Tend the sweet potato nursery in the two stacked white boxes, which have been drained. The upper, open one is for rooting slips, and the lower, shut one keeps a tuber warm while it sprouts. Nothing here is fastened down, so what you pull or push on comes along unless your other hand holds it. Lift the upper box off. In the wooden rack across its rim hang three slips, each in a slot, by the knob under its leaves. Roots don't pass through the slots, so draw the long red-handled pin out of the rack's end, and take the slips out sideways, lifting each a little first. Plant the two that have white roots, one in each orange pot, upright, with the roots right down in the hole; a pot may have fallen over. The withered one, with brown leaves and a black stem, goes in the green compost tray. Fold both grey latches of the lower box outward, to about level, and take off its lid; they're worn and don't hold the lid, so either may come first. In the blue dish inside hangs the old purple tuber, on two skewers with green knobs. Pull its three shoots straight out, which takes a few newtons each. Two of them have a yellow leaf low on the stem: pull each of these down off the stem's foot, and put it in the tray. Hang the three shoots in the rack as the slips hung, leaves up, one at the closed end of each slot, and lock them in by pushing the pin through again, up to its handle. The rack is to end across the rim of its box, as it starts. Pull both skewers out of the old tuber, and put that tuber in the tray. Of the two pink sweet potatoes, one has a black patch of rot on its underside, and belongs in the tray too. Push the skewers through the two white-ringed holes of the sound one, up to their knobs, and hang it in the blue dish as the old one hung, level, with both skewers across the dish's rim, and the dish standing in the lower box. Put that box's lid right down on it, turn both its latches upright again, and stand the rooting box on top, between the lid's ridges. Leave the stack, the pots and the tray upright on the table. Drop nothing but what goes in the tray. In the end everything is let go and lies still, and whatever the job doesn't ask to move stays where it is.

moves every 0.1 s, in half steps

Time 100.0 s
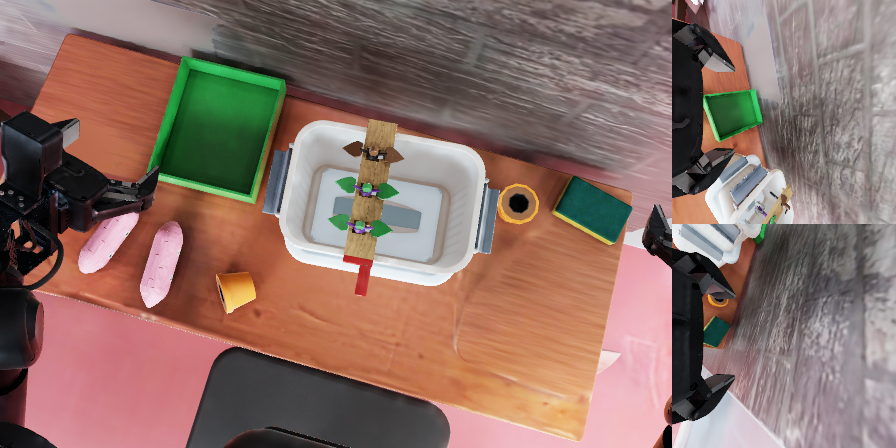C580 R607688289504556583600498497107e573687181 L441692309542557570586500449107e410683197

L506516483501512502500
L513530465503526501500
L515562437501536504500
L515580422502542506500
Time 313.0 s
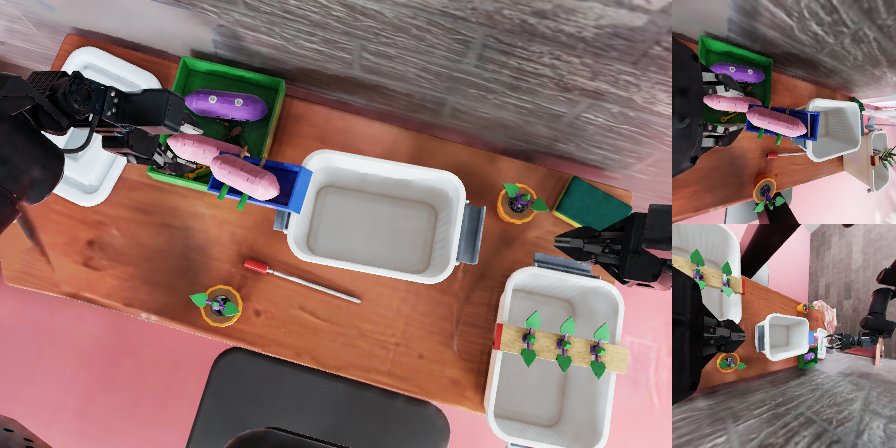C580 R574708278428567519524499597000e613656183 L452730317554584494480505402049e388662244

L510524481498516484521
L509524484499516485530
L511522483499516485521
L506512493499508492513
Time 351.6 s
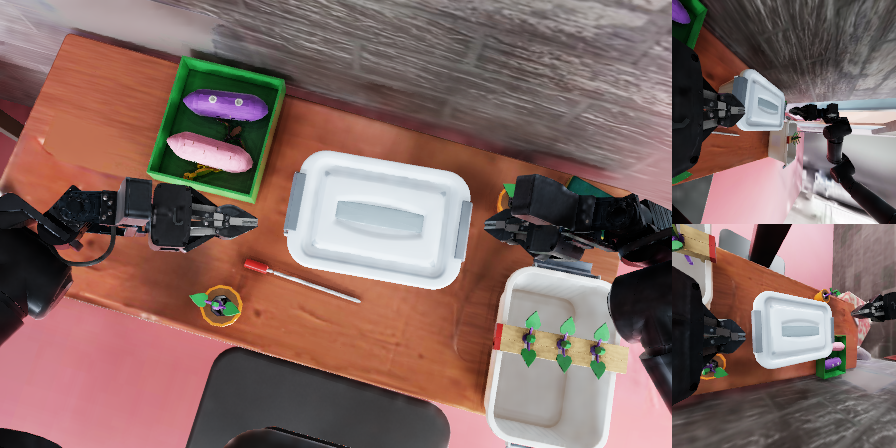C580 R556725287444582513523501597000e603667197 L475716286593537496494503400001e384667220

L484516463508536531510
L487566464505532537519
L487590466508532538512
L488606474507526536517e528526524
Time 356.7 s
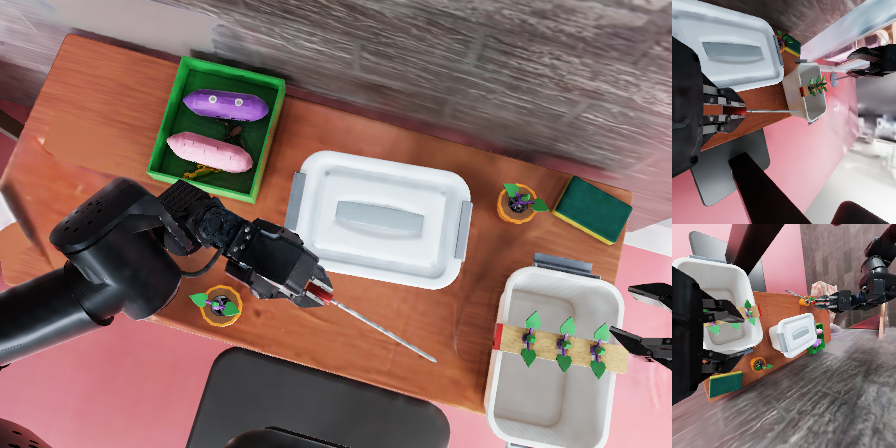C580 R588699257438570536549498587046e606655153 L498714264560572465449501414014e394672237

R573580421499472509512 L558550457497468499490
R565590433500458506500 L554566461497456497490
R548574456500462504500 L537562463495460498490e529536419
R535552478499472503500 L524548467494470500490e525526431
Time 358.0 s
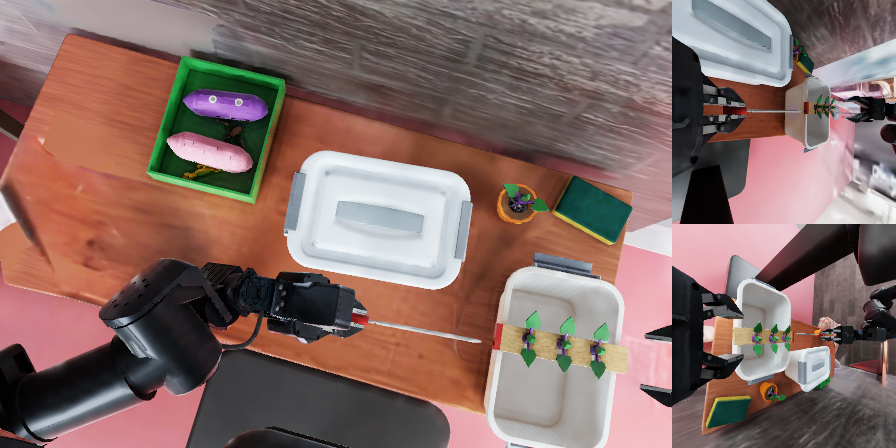C580 R601720241426566514519500598058e607658162 L510728257569571487481500402014e403682219

R475552503 L513498501
R472540506 L518500497
R483520506502502499460e499502503 L514500497
R493506503502502499460e504494500 L504500500
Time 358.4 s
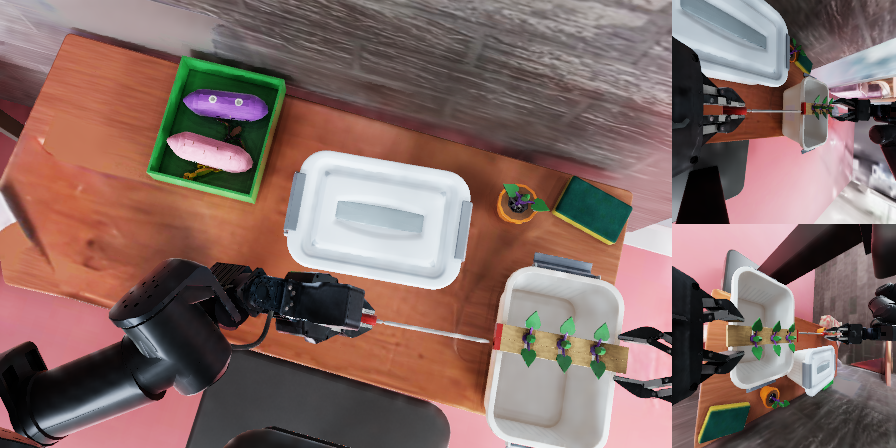C580 R597727242426566515520500598048e605662163 L513727256569571487481500402014e405683220

R499500498500498500460
R497502499498498501466
R500500500500500500465
R500500500500500500465
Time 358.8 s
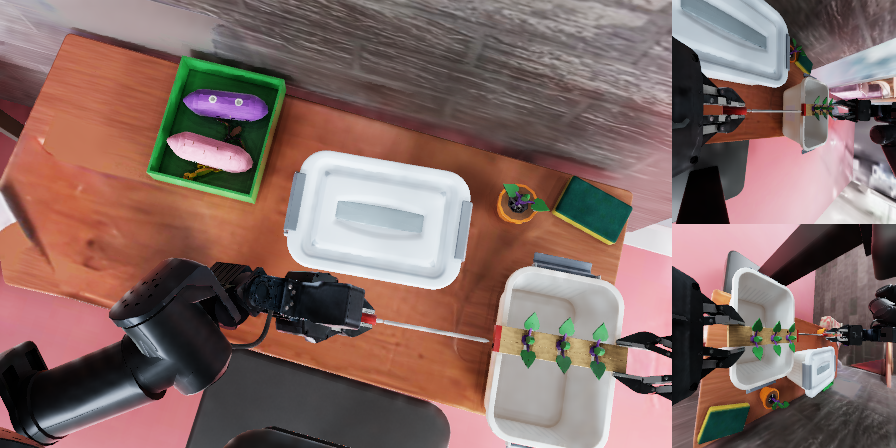C580 R597727242426566514519500598036e606661163 L513727256569571487481500402014e405683220

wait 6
L502500495
L503502490
L504500492
L506498493
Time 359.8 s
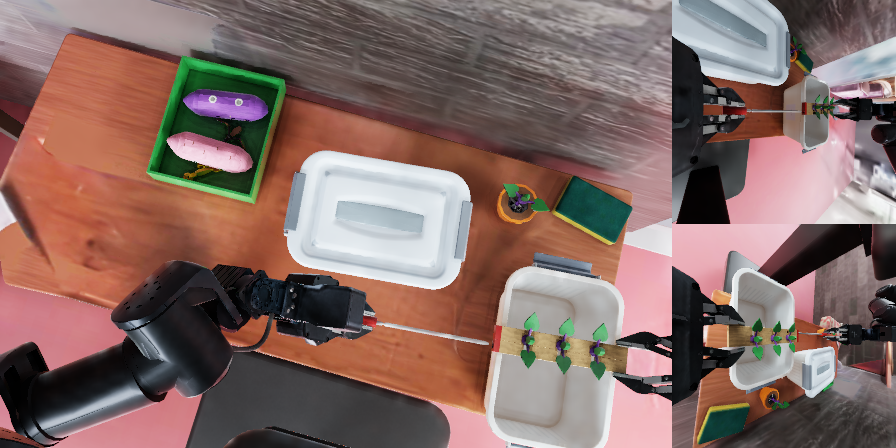C580 R597727242426566514519500598036e606661163 L513728256569571487481500402014e405683220

L511498496
L514498497
L510498498
L510498498
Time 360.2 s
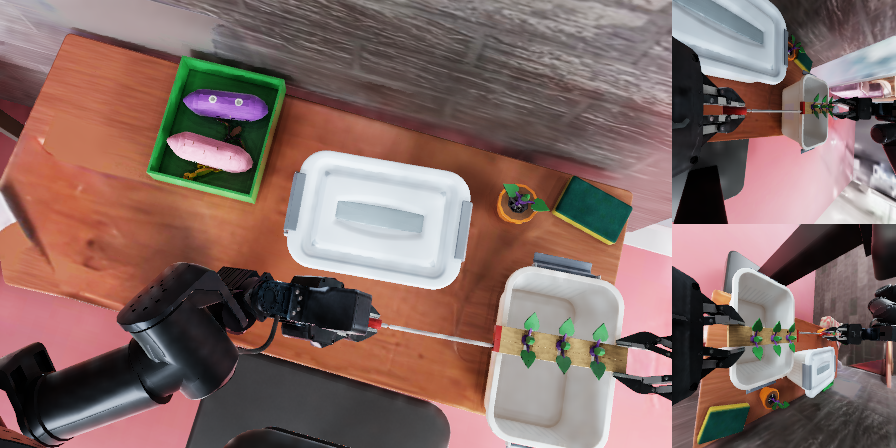C580 R597727242426566514519500598036e606661163 L515728255569571486481500402014e406683220

L512498498
L513498500
L508498499
L504500500
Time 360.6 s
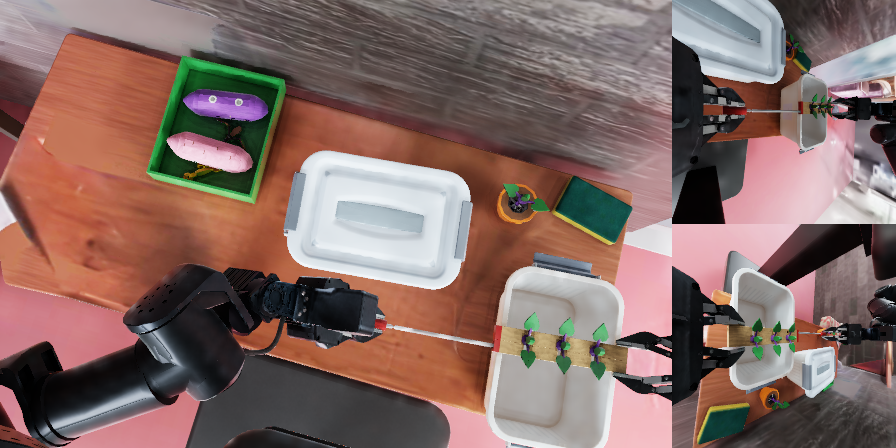C580 R597727242426566514519500598036e606661163 L516728255569571486481500402014e408684221

L503500501
L502500499
hold
L514498497
L528496494
L544496492
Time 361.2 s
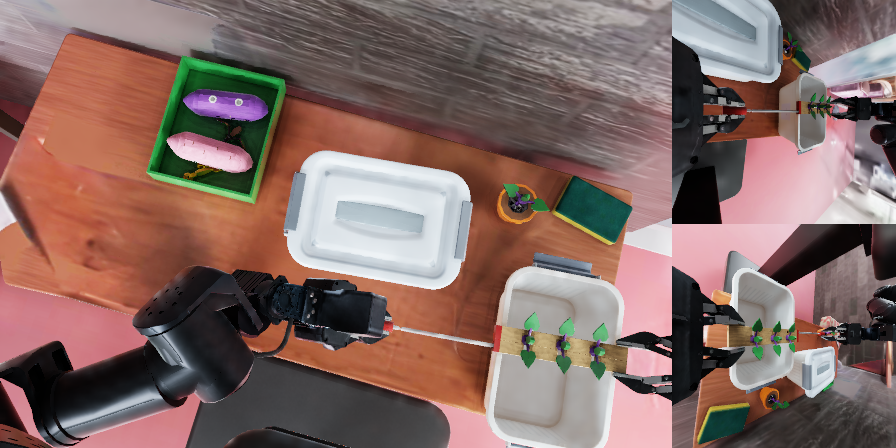C580 R597727242426566514519500598036e606661163 L518728254569572487481500402014e410685221

L552496491
L556496490
L556496490
L556498490
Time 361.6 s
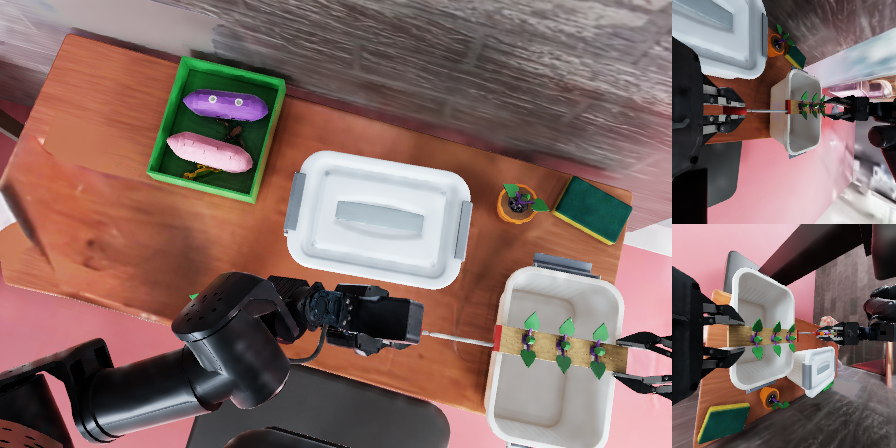C580 R597727242426566514519500598036e606661163 L530728252569572487481500402014e419688223

L556498490
L534496494
L514496497
L504496499
